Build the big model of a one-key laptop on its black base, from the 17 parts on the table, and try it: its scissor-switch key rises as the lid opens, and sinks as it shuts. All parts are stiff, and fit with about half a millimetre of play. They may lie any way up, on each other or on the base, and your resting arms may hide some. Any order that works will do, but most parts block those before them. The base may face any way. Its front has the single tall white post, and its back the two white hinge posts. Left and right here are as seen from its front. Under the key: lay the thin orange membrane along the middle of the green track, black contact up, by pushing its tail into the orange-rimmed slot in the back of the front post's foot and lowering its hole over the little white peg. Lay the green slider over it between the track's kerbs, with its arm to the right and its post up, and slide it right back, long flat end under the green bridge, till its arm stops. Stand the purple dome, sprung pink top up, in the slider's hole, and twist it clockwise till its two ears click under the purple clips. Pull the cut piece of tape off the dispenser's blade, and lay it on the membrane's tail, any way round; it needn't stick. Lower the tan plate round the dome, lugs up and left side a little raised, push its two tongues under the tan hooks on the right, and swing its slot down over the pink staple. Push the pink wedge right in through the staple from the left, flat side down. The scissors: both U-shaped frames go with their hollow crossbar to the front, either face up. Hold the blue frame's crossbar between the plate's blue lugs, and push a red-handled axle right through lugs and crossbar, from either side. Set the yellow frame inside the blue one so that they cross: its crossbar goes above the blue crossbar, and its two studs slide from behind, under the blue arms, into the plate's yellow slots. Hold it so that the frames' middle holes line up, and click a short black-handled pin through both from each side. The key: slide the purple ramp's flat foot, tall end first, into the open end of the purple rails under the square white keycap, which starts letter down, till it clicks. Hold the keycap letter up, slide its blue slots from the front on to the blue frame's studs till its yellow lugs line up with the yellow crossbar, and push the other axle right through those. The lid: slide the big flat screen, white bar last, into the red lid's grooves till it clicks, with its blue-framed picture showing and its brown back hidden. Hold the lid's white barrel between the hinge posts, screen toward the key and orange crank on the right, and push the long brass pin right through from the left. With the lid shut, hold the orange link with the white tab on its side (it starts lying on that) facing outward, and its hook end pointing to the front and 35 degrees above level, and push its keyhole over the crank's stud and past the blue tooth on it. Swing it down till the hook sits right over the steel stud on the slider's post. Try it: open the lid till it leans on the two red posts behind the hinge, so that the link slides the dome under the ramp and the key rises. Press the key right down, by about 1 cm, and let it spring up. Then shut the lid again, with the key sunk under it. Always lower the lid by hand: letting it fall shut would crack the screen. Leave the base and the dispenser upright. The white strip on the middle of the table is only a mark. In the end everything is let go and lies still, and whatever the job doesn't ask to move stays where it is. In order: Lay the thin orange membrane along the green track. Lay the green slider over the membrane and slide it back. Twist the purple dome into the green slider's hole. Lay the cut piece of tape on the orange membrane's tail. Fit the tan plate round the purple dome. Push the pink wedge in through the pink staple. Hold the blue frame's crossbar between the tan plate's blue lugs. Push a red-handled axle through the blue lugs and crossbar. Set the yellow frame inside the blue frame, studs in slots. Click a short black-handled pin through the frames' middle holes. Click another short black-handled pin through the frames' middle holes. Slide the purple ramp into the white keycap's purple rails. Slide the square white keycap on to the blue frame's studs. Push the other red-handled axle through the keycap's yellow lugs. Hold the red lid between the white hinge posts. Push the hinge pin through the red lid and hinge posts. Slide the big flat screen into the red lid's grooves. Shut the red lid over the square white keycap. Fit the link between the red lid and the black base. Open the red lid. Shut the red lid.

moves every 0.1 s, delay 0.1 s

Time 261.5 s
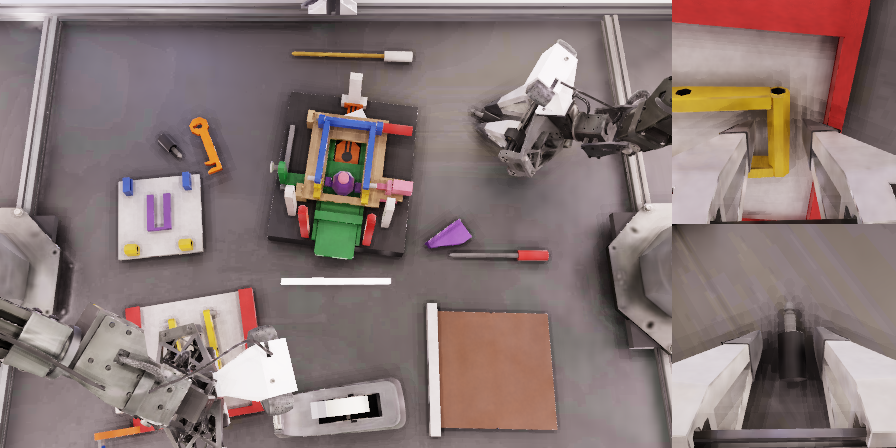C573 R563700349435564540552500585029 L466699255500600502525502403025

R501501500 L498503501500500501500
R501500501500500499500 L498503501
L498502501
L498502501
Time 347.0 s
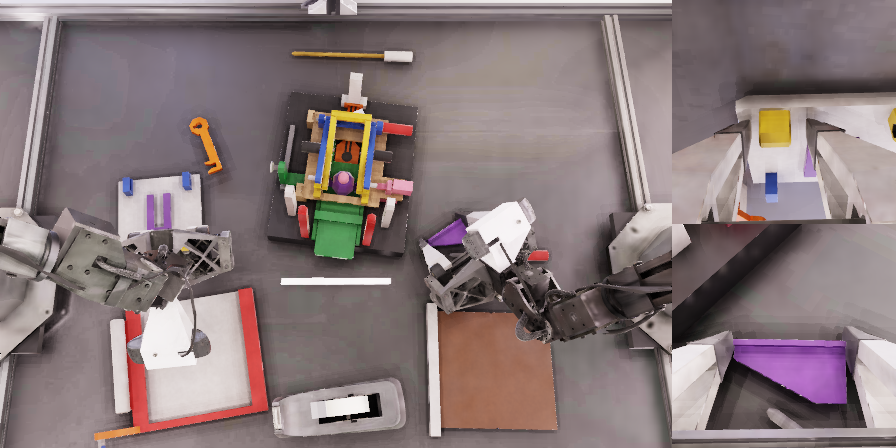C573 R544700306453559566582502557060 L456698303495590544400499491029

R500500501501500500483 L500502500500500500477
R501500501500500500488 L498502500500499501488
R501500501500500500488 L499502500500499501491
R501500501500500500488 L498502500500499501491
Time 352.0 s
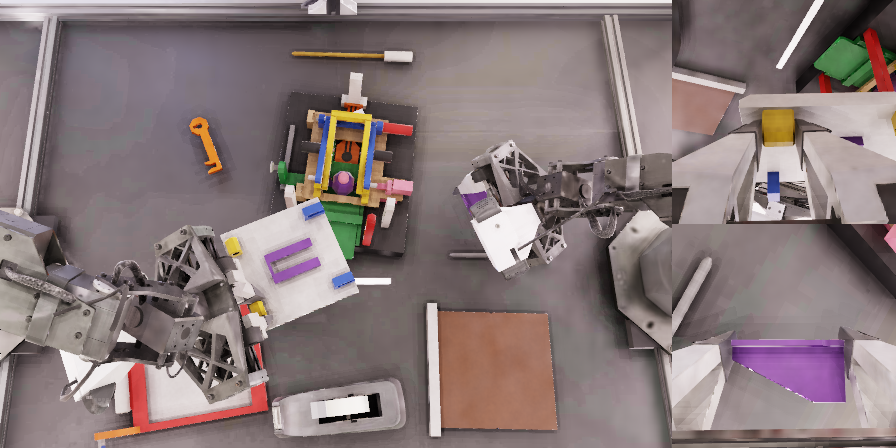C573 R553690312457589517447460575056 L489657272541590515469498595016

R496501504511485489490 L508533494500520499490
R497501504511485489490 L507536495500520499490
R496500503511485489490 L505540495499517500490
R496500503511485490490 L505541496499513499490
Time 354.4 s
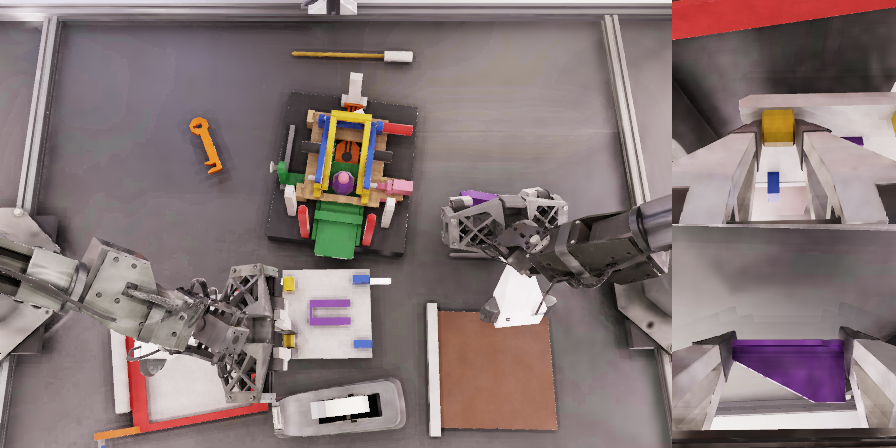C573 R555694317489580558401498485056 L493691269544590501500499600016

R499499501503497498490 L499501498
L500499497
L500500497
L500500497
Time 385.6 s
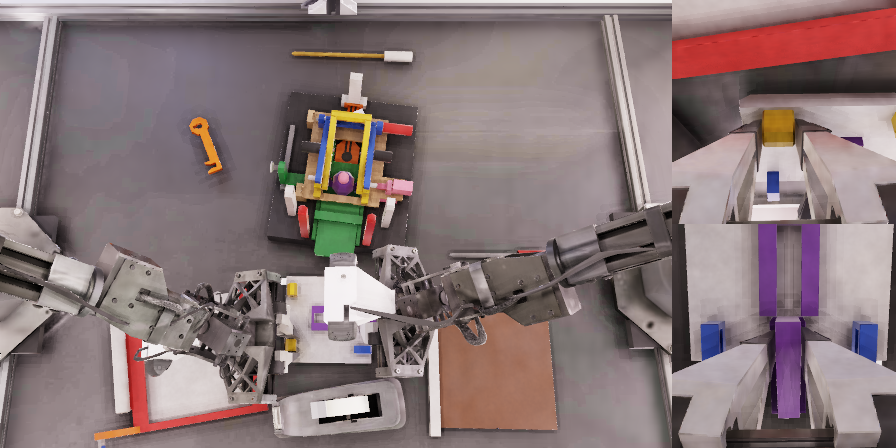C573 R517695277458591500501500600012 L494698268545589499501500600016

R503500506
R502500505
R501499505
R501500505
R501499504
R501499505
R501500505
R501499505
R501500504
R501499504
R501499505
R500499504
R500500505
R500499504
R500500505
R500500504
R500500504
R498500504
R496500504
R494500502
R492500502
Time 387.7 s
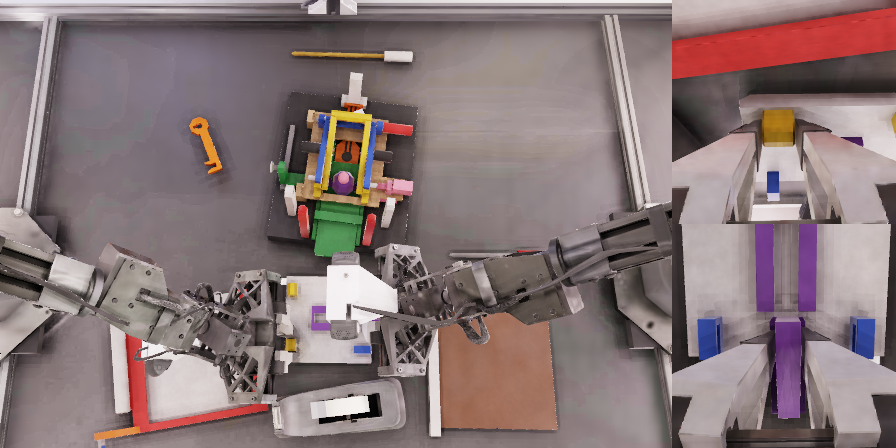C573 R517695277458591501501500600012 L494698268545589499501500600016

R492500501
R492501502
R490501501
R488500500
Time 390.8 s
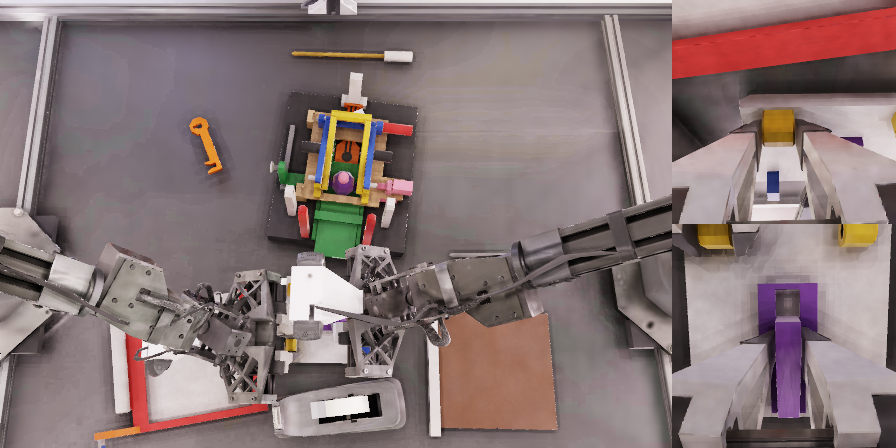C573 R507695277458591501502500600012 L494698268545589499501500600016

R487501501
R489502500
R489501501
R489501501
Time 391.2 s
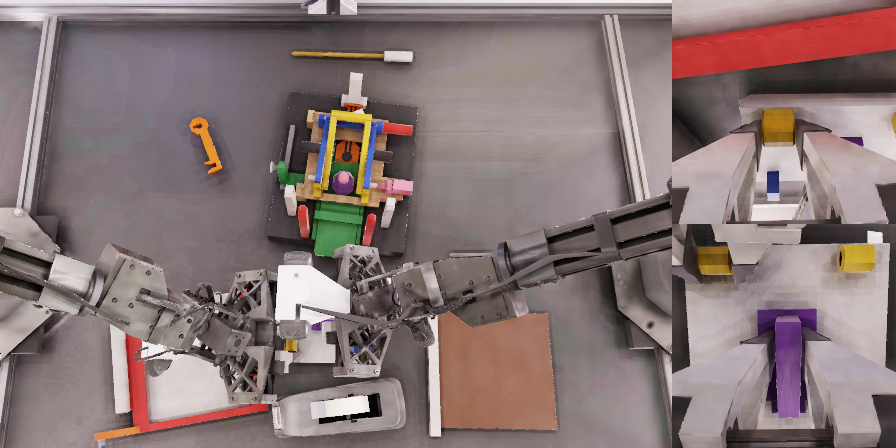C573 R505695277459591501502500600012 L494698268545589499501500600016

R488499501
R489500501
R489501500
R489499500
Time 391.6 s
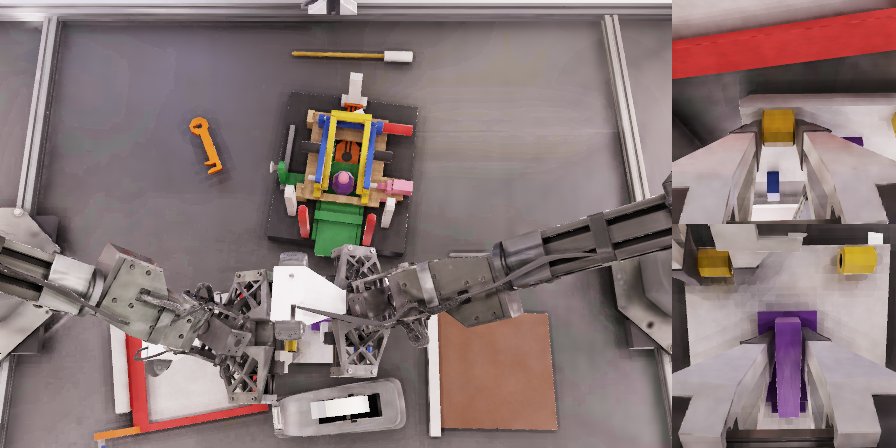C573 R504695277460592501502500600012 L494698268545589499501500600016

R489500500
R489500500
R489500501
R489500501
R489500500
R489500500
R489500500
R489500500
R489500500
R489500500
R489499500
R490501500
R489500500
R490500500
R489500500
R489499500500500503490
R489500500
R489499500
R489500500
R489500500
R490500500
R490501500
R489500501499500503490
R489500500
R489500500499500503490
R489500500500500503490
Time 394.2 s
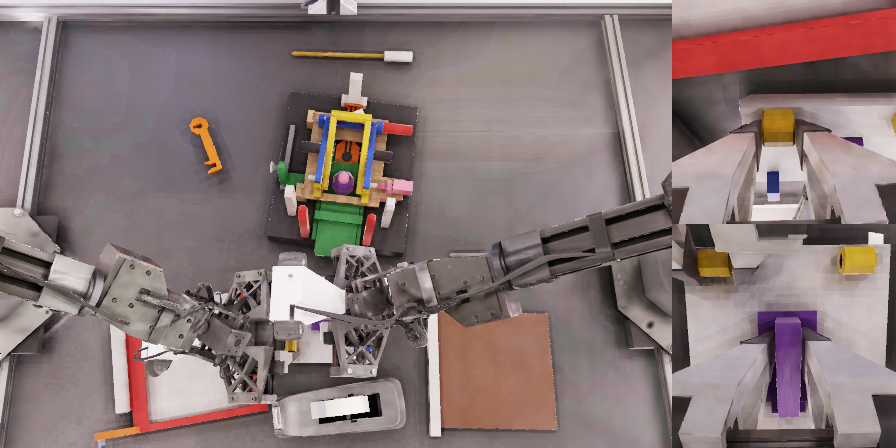C573 R504695277461592501502500600012 L494698268545589499501500600016

R489500500500500503490
R492500500499501503490
R495500500500500503490
R497500500500500503490
R500500501
R502501501
R504500500
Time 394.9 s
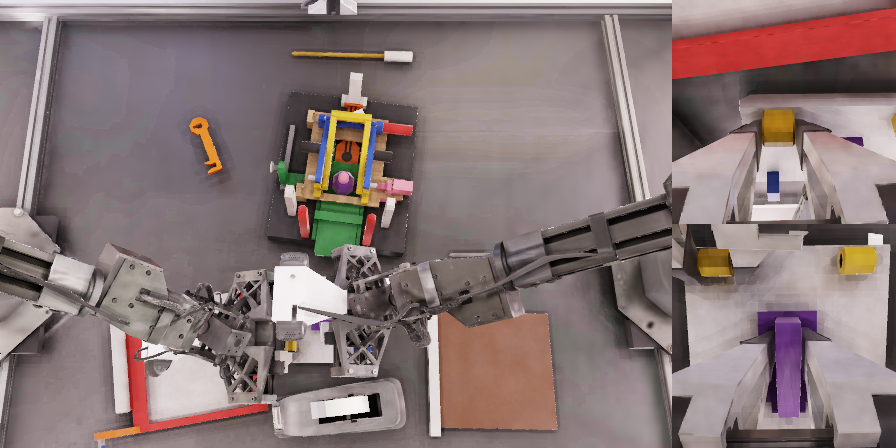C573 R504695277459591501502500600012 L494698268545589499501500600016

R504501500
R504501500
R503501500
R502500501
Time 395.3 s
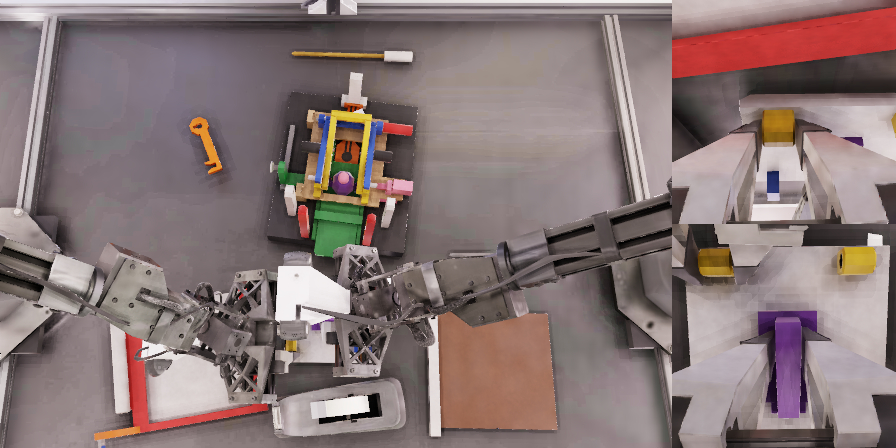C573 R505695277458591501502500600012 L494698268545589499501500600016

R503501500
hold
R503501500
R503501501
R502501500
R503502500
R502501500
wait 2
L500500500500500500514
R502501501 L500500500500500500510
L500500500500500500507
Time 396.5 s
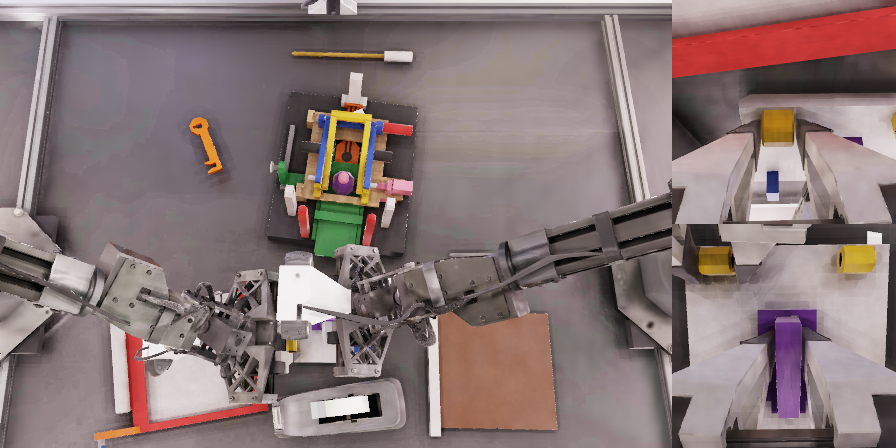C573 R505695277458591501502500600012 L494698269545589499501500600026

hold
L499500498
hold
hold
L499500498
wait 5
R501491500 L495493499
R501483499 L490486499
R499471500499499502490 L486473499
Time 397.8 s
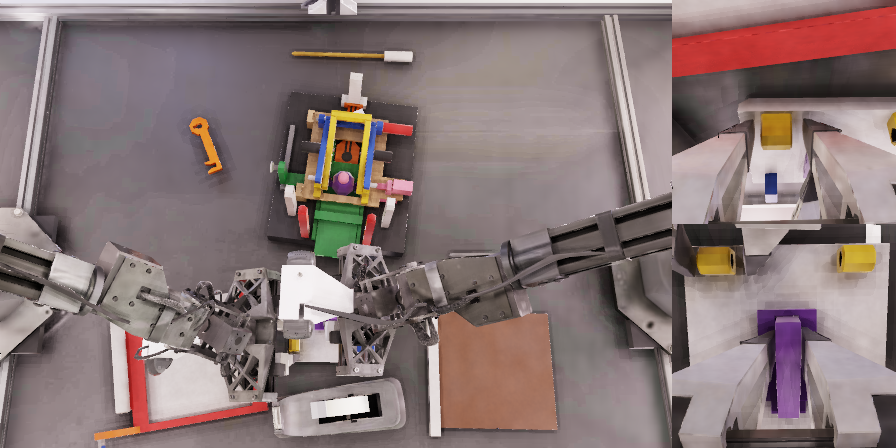C573 R507695278461592502503499600012 L492697269544590500501500600026

R496461501497498505490 L484463498
R493450502494495511490 L488462500500502494500
R492445504492494514490 L492467502500505490500
R492440504491493517490 L494467504500507484500
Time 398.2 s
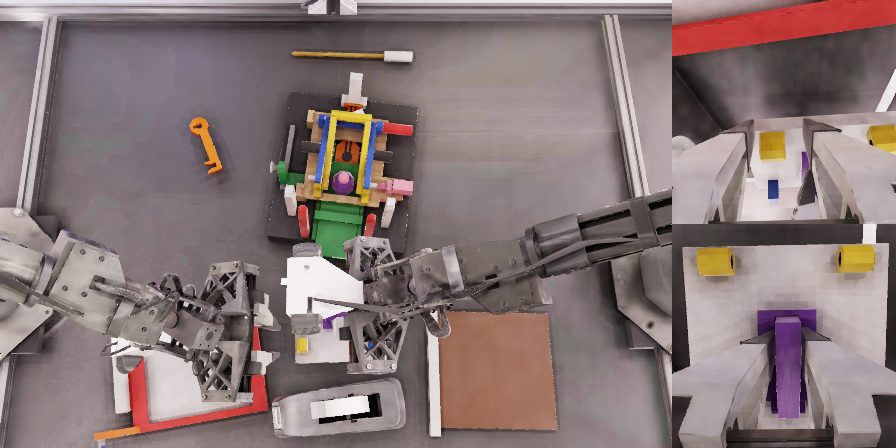C573 R508684277456590494496504600012 L487686269548588499503500600026

R492437504490492518490 L496463505500508480500
R493435503489492518490 L496459506500508477500
R493432503488492519490 L495458506500508476500
R493429504488492519490 L491460507499507478500
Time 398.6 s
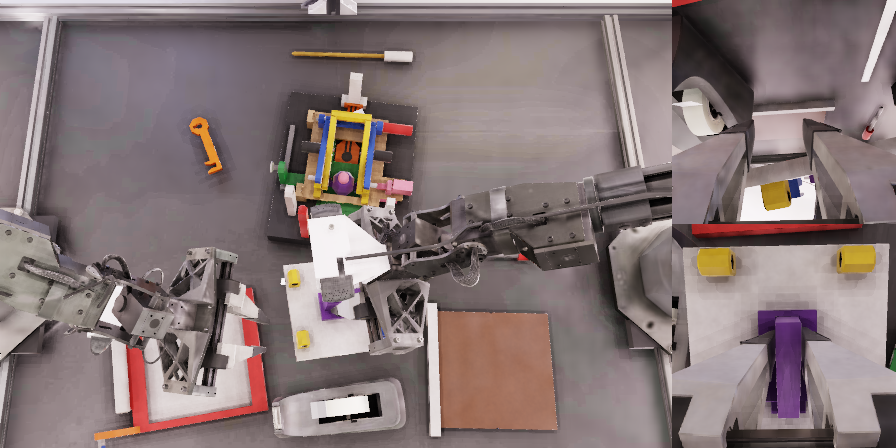C573 R508666278443579478482514597012 L485674270568573493513498599026

R493426503487492520490 L488462506500507480500
R493427503487492520490 L489462506500507480500
R492425503488492520490 L490460505500507479500
R492432503488492520490 L491460505501507478500
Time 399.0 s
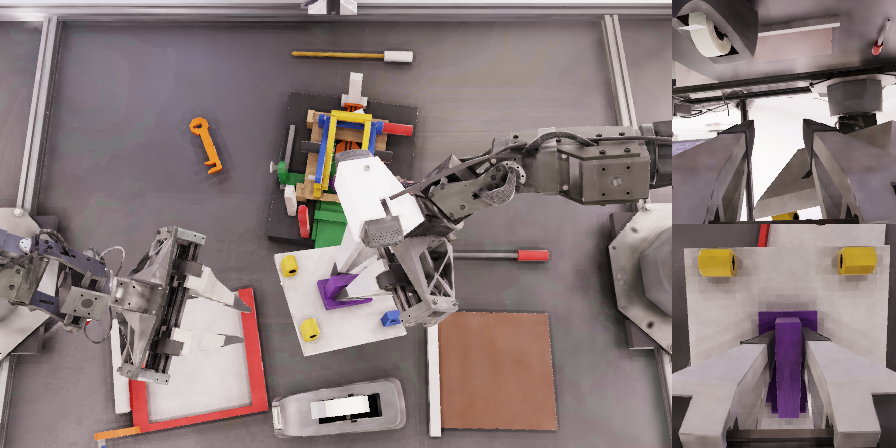C573 R508647278434564460467523592012 L481660271583554485522494597026

R493441504489491520490 L490460506501507478500
R496447509489492519490 L490460505501507478500
R499448515490493518490 L489461503502507479500
R505456525490494517490 L489466502503507482500
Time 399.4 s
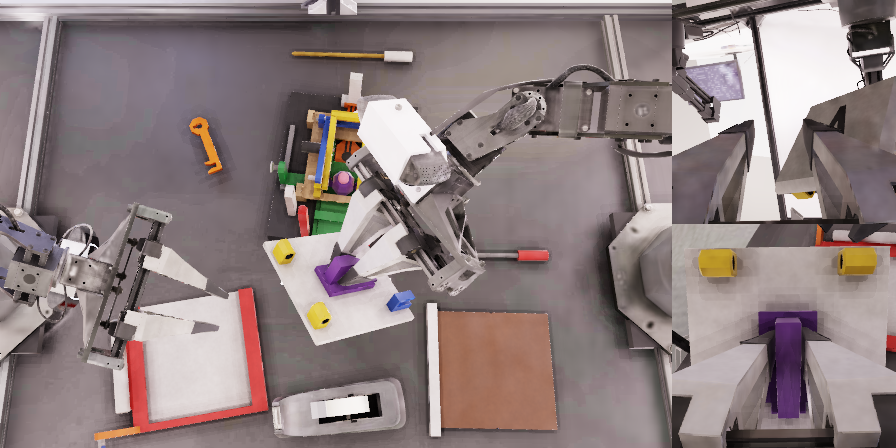C573 R509634280430547446453527584012 L477646272592531478528485595026

R510465533491494516490 L491469501503506484500
R512474534492495513490 L493476501502505487500
R514485535491494514490 L493474503504505485500
R514494534490492516490 L492472506506505483500
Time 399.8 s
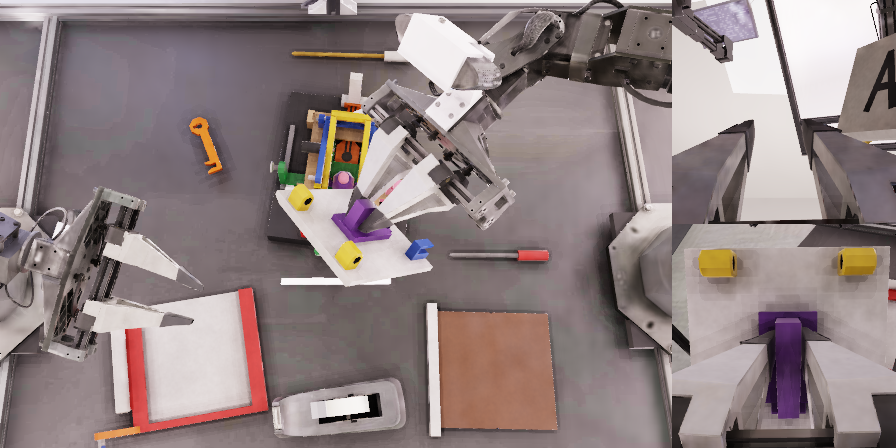C573 R514628291429531436442526577012 L474636272595514472531476592026

R511510528489491516490 L493471512508503483500
R507521524489492515490 L494472516508501484500
R504520515491494512490 L495478515507500488500
R501515509493496509490 L497482523507497490500
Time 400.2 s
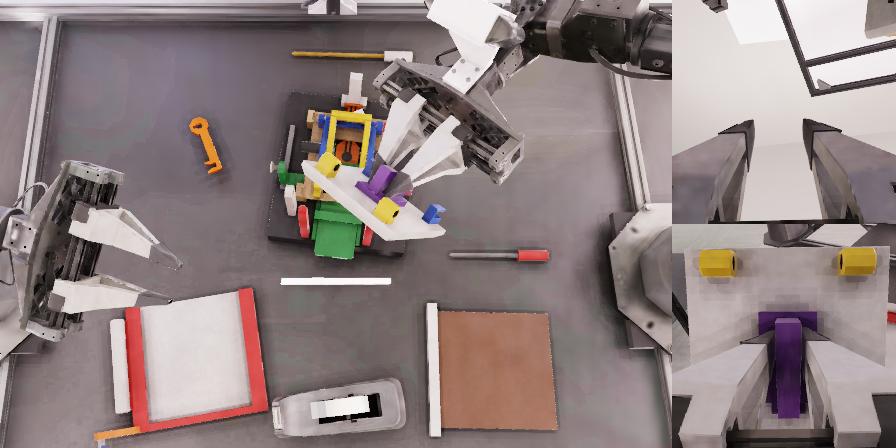C573 R518636299434513426430524567012 L471627276595499470528463588026

R499510507494498508490 L498483532508494490500
R498509507496498507490 L500483536508492491500
R498503506498499505490 L502488539507492494500
R497497505499500504490 L504493541507493497500
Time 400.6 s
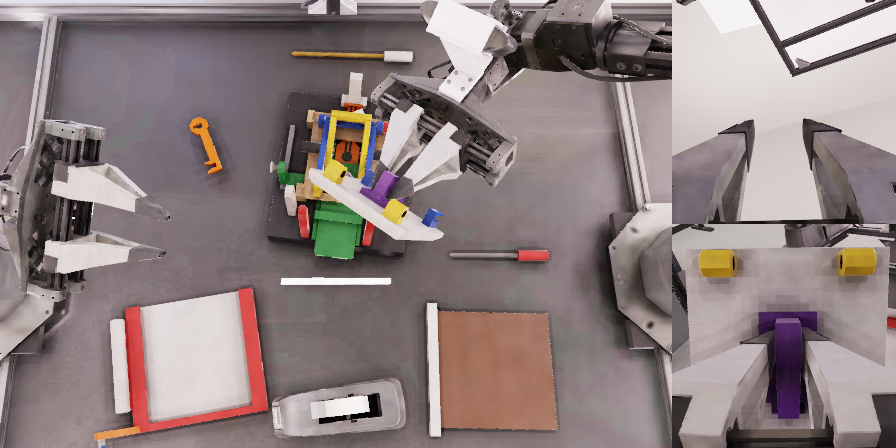C573 R519641299436506423426524563012 L470623287597492476517453587026

R496494503500501504490 L506494545507493498500
R496493503500501504490 L505495532505495498500
R496493503500501503490 L511500528503501501500
R497494503500501503490 L517504530502505503500
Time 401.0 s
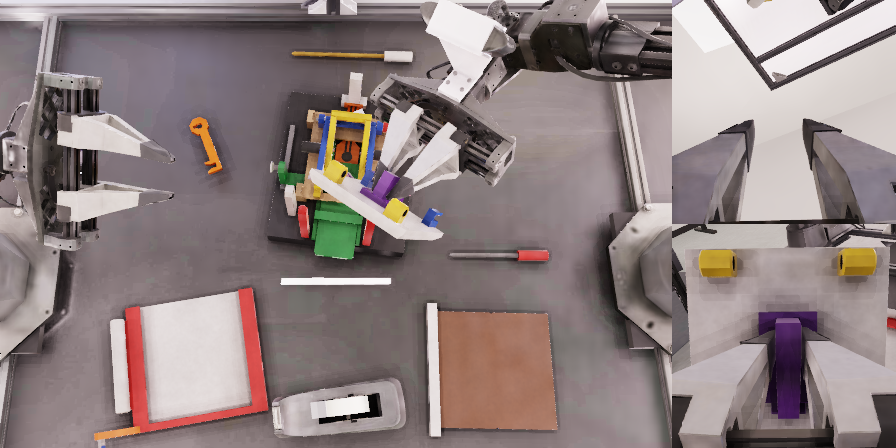C573 R519641300436506423426523563012 L472624298598494480514448584026

R497494503500501503490 L520507536501506504500
R497494503499501503490 L524511530499510504500
R497493503500501503490 L527514522497514504500
R497494503500501503490 L522510514498512503500
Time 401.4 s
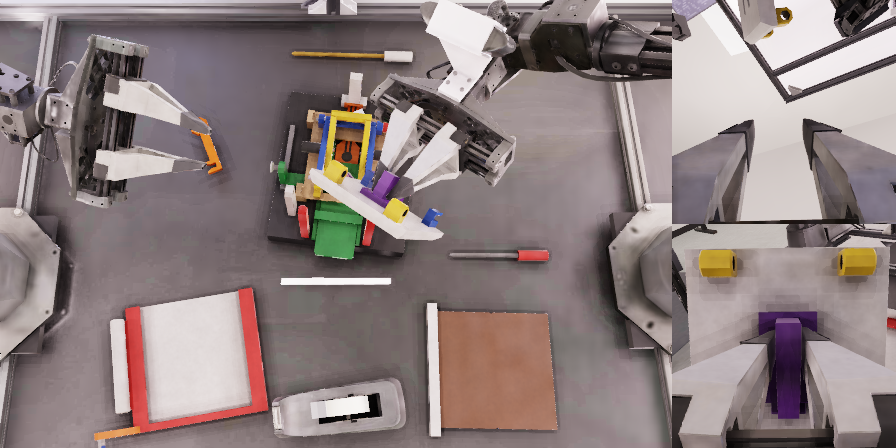C573 R519641299436505423426523563012 L480629307595501469527451583026

R497493504500501503490 L520507510498512501500
R497494504500501503490 L519507507498512501500
R496494504500501503490 L518506506498511500500
R496494503500501503490 L516503505499509499500
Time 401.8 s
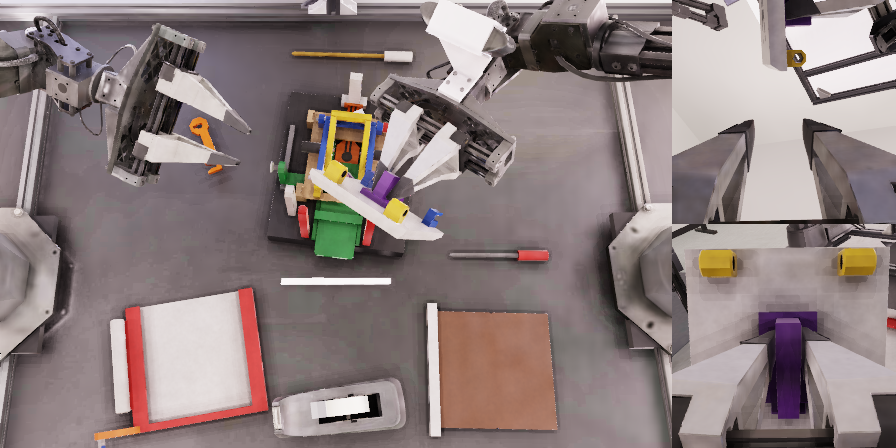C573 R519641299436505423426524563012 L486634309590503456541455580026

R496494503500501503490 L511500503500506499500
R497493504500501503490 L509499502500506498500
R496494504500501503490 L508498503500505498500
R497493503500501503490 L508498503500505498500
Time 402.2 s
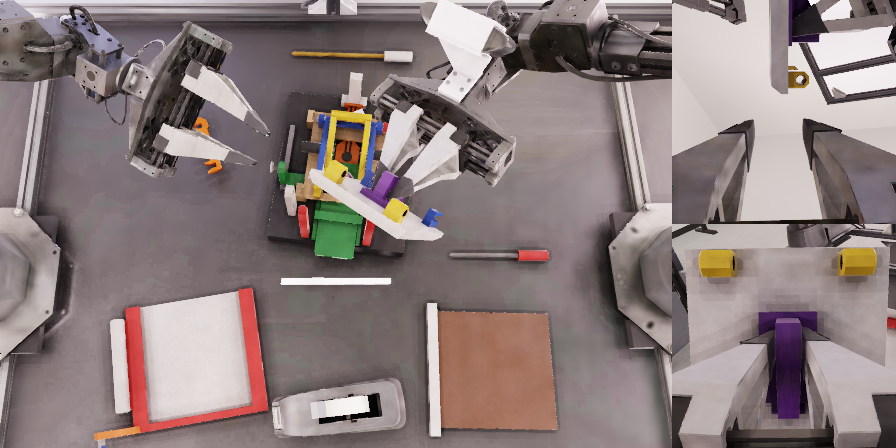C573 R519641299436505423426524563012 L489636310586503450547457577026

R497493503500501503490 L508499502501505498500
R496494504500501503490 L509498502500505498500
R497493503500501503490 L507497502500504497500
R497493503500501503490 L504495503500502497500
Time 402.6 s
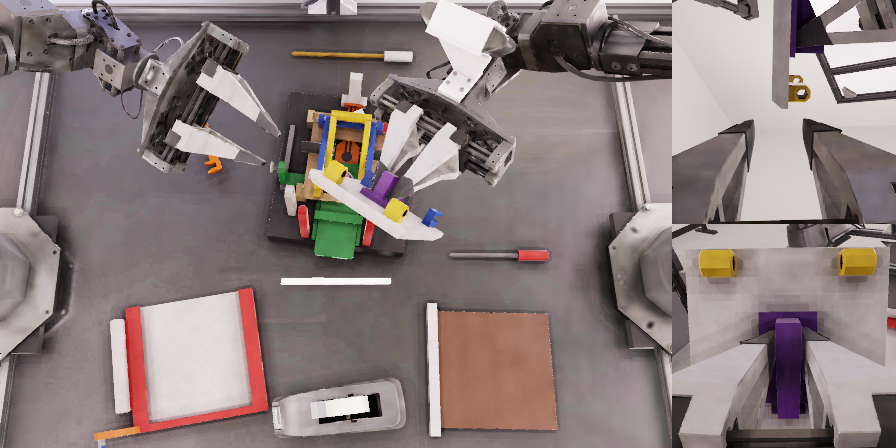C573 R519641299436505423426524563012 L491638310584503445551458575026

R497494504500501503490 L502493504
R497493503500501503490 L502493504
R497493503500501503490 L502493503
R497493504500501503490 L502492502
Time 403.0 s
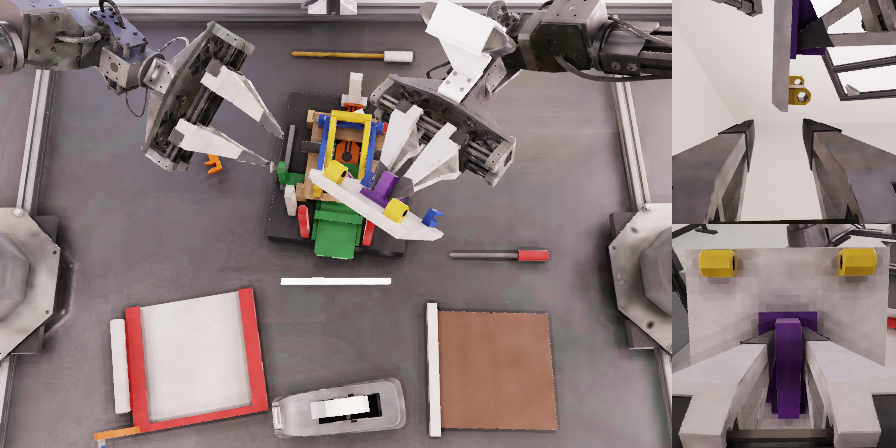C573 R519641299436505423426524563012 L491638310583503444552458575026

R496494504500501503490 L502493503
R497493503500501503490 L502493502
R497493504500501503490 L502492502
R497493503500501503490 L502493502
R497493503500501503490 L502494503
R497493504500501503490 L502493503
R497494503500501503490 L501493502
R497493503500501503490 L502493502
R497493503500501503490 L501493503
R496494504500501503490 L501493502
R496494504500501503490 L510492499501499496500
R497493503500501503490 L519491495501498494500
R497493503500501503490 L526494488501498493500
R497493503500501503490 L526497486501499494500
R497493503500501503490 L521497490501499495500
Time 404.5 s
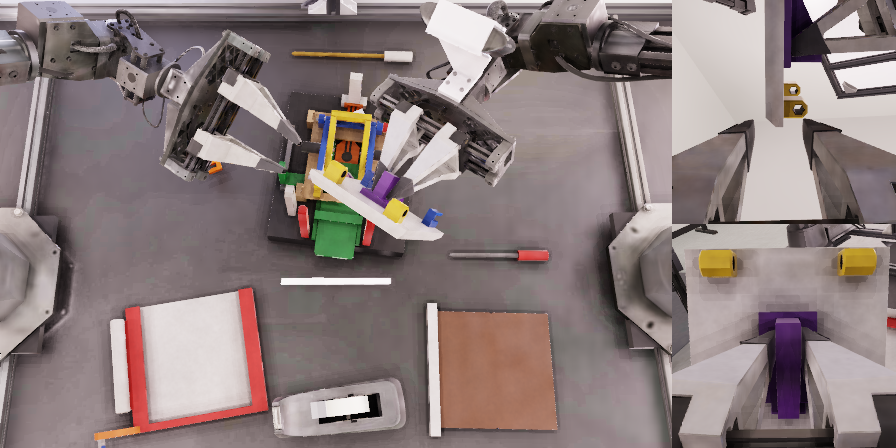C573 R519641299436505423426524563012 L498639306584500445549456575026

R497493504500501503490 L518495493500499496500
R497493504500501503490 L516493494500499496500
R497493504500501503490 L514493496500499497500
R497494502500501503490 L512492496500499497500
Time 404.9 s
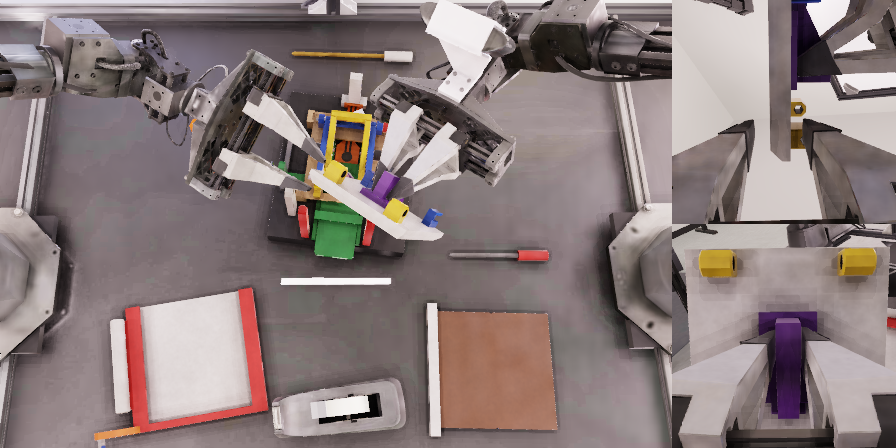C573 R519641299436505423426524563012 L503640303584499446548456576026

R497493503500501503490 L511492498501499497500
R497493503500501503490 L510492498501499497500
R497493503500501503490 L509491498501499497500
R497493504500501503490 L507490499501500497500
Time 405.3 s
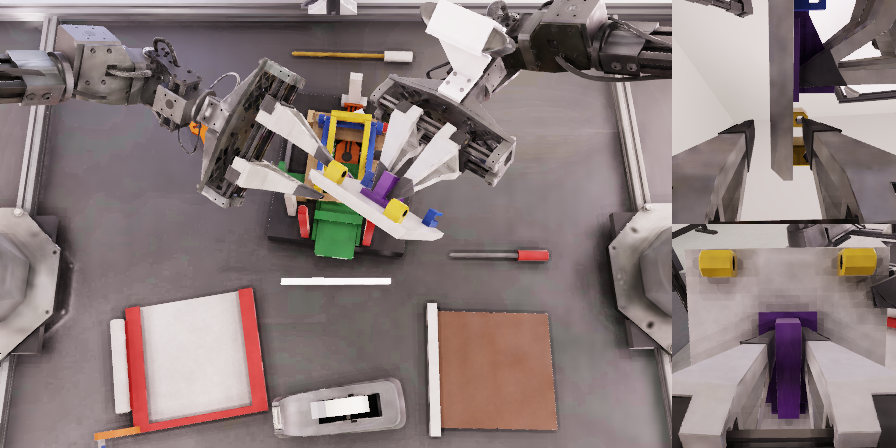C573 R519641299436505423426524563012 L505640302584499446548455576026

R496494503500501503490 L505491501501500497500
R496493503500501503490 L501493502
R497493503500501503490 L499496502500500498500
R497493503500501503490 L499496502
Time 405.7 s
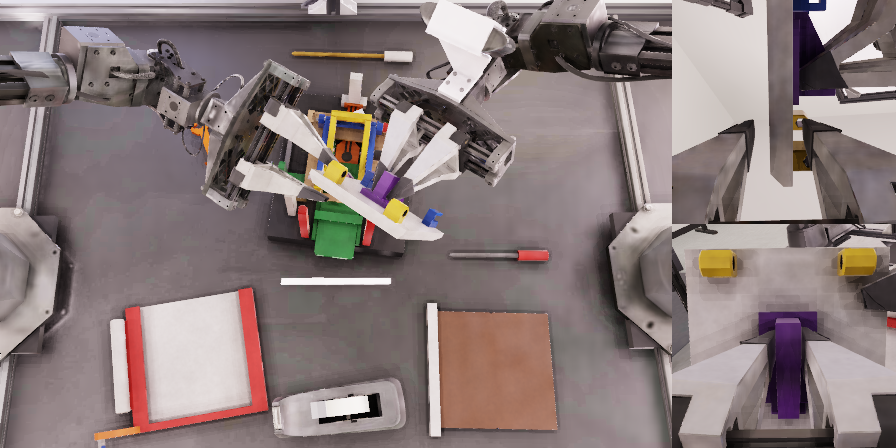C573 R519641299436505423426524563012 L506640301584499446548455575026

R497493504500501503490 L499496502
R497493504500501503490 L500495502
R497493504500501503490 L500496502
R497493503500501503490 L500495503
R497493503500501503490 L500495502
R497493503500501503490 L500495502
R497493503500501503490 L500495503
R496493504500501503490 L500496502
R497493503500501503490 L500496502
R496493504500501503490 L500496503
R497493504500501503490 L500496503
R497493503500501503490 L500496503
R497493504500501503490 L500496502
R497493503500501503490 L500496502
R497493503500501503490 L500497503
R497493503500501503490 L500497503
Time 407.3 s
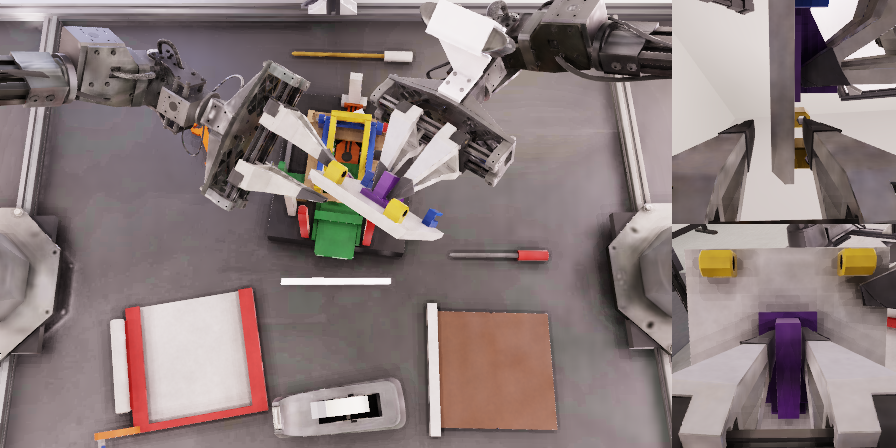C573 R519641299436505423426524563012 L506639301584498445548455575026

R497493503500501503490 L500497503
R497493504500501503490 L500497502
R497493503500501503490 L500497503
R497493504500501503490 L501498502
R497493503500501503490 L500497501
R497493504500501503490 L500498501
R497493503500501503490 L500497500
R497493503500501503490 L500498501
R497493503500501503490 L500498501
R497493503500501503490 L500498501
R497493503500501503490 L500498501
R497494503500501503490
R497495503 L500498501
R498496502
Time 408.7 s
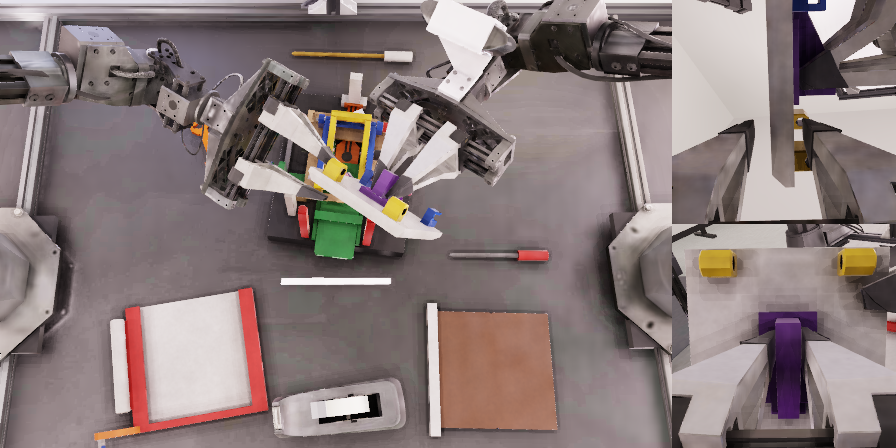C573 R519640300436504423426523563012 L506639301584498446547455576026

R498496501
R498497501
R498497502
R498497502
R498497502
R498496502
R498497501
hold
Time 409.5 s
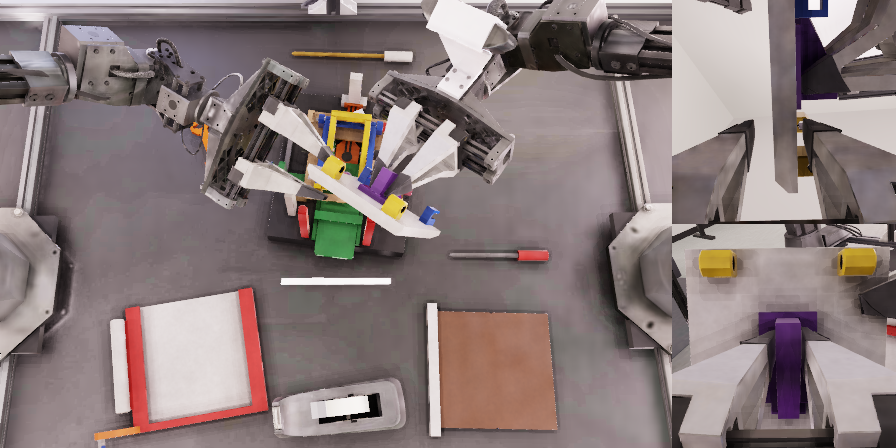C573 R518640300436504424426523563012 L506639302584498446547455576026

R500498500
hold
L500500500500500500474
L500500500500500500474
L500500500500500500487
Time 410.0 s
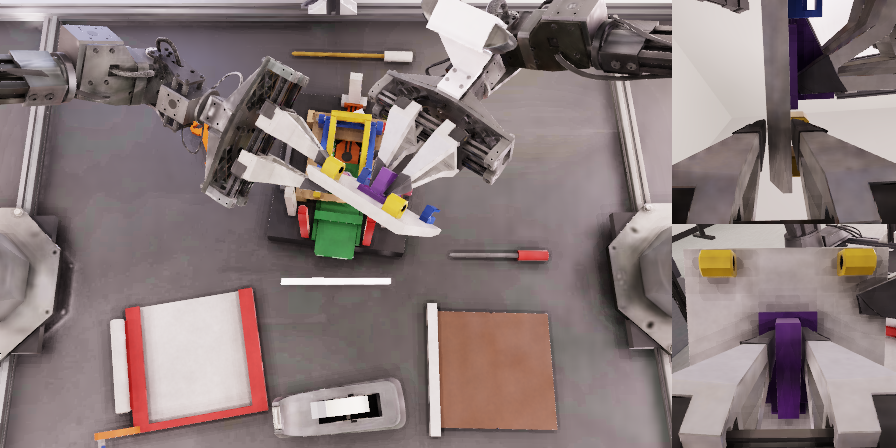C573 R518639300436504423426522563012 L506639302584497446547455576012

L500501498500501501489
L500501499500500500489
L500501498500500500489
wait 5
L499501498
L499502498
hold
hold
hold
L499501498
hold
hold
hold
R499500500500500500514
R500500500500500500511
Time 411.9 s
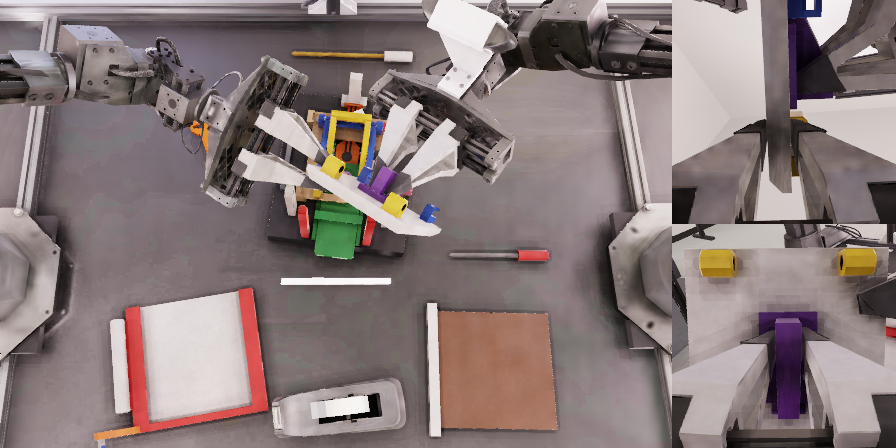C573 R518639300436503424426522563013 L506639302585497447546454576012

R500500500500500500508
hold
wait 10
R507500507500500499507 L500501499501501501490
R513500515500500499507 L501503497
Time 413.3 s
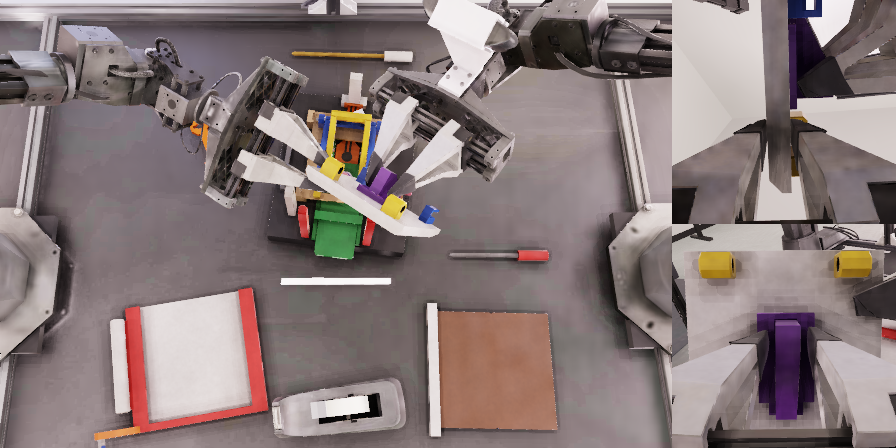C573 R518639300436504424426521563024 L506639302584498446547455576012

R523503521 L501502498
R529505525
R529510515503503494500 L500493508494500503490
R526514505506507489500 L498487516489499506490
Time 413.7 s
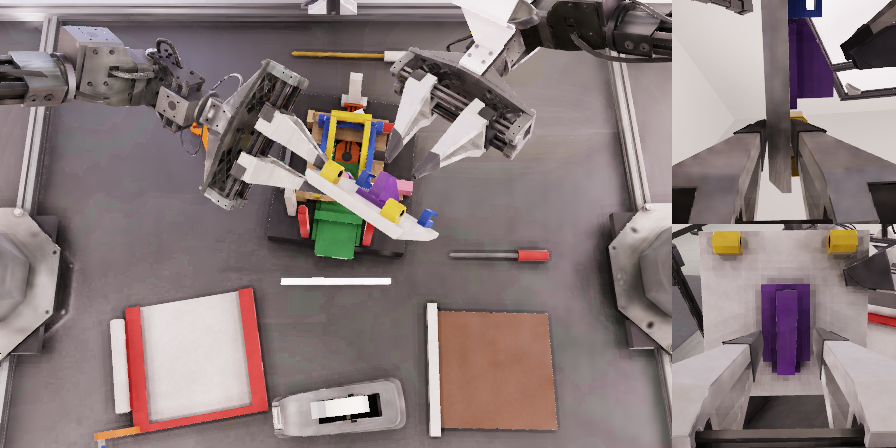C573 R526641309434506425427522565028 L505639301584498445549458576012

R527521496509509485500 L498484524486499507490
R531527493510510483500 L498485530485498508490
R534530493510511482500 L498490531484497508490
R535531494510511482500 L499495529482498509490
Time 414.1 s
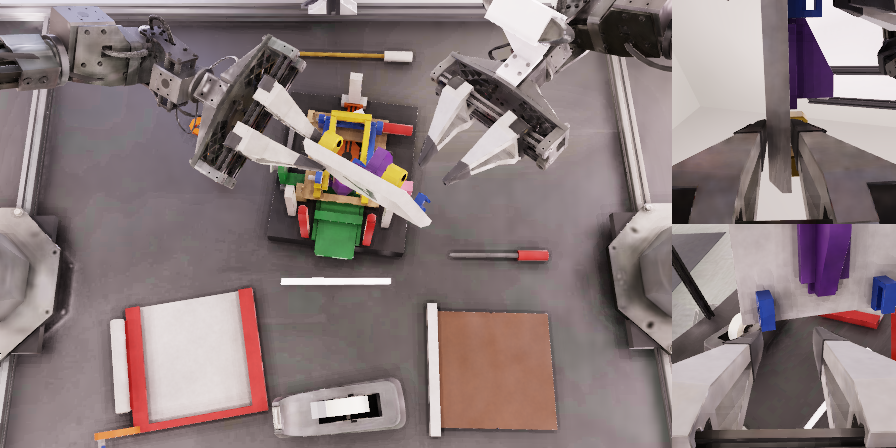C573 R536647307429528435440525576028 L504635308585497447551479583012

R536533493510511482500 L499499530481498510490
R536533493510511482500 L499501533481498510490
R536533492510511482500 L499501535481498510490
R535533491510510482500 L498502537481498510490
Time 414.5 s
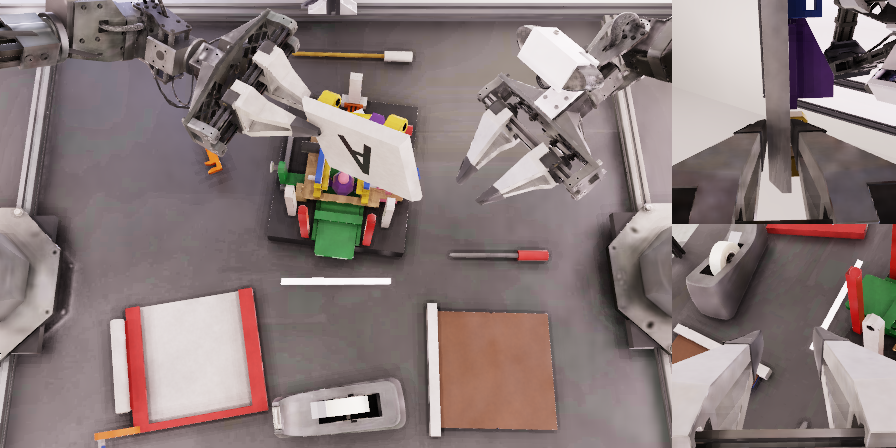C573 R547656305429550450456524586028 L503634317586495449551507586012

R536534491511510481500 L498503535481498510490
R535534491510510481500 L498505535481498511490
R536534490511510482500 L498508533481498511490
R536534491510510482500 L498510530481498510490
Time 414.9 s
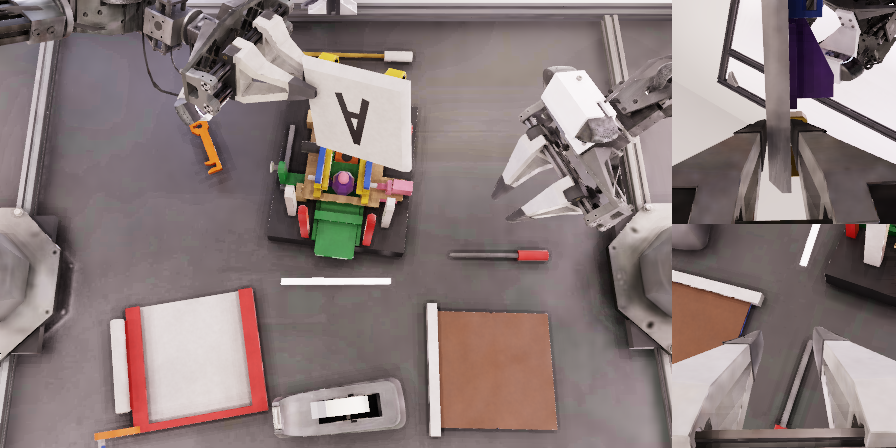C573 R559665303436570468474519594028 L502635327587495451547534581012

R536534491510509482500 L499513527481497510490
R536534492510509482500 L499515524480498510490
R534532493510508483500 L499517522480497511490
R531530494510507484500 L499518520479497510490
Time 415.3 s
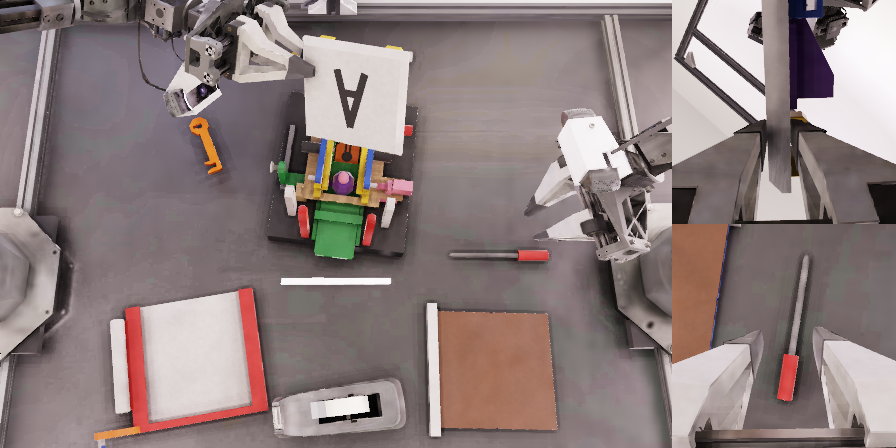C573 R570674300448584485490512599028 L502640334589495454540558571012

R529528495509506485500 L499522517479497511490
R527526495509505486500 L500524515479497511490
R523523496508504488500 L500527512479497511490
R520520497507502489500 L499530511478497511490
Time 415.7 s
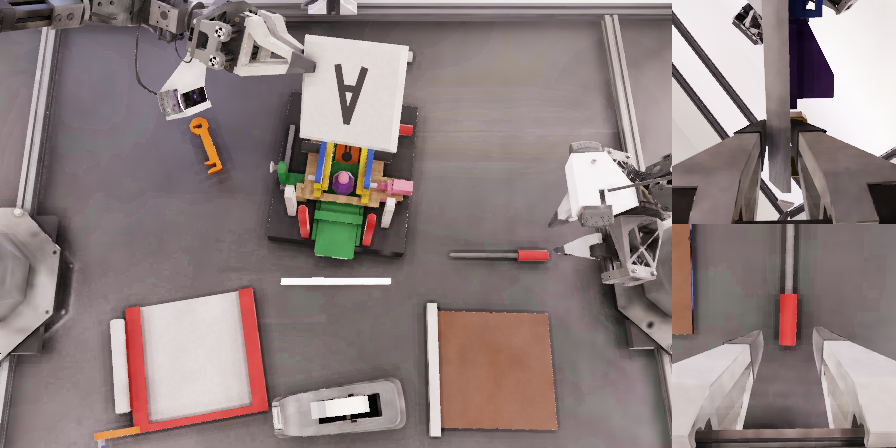C573 R579681298460592497501503600028 L502646337590496457530577556012

R513514499504500493500 L499532510478497512490
R508510500502500495500 L498534511478497512490
R506507500501500496500 L498534509478497512490
R505507500500500497500 L498534508478497512490
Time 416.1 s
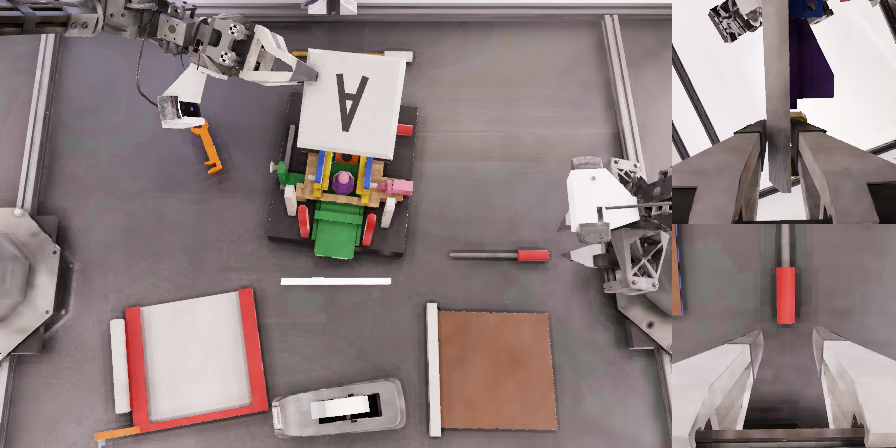C573 R581683298464593501502500600028 L502656339591497460518592536012

R504507499 L498524507485498508490
R504507500 L498522507486498507490
R505508500500499497500 L498521506486498507490
R504506500 L498521507486498507490
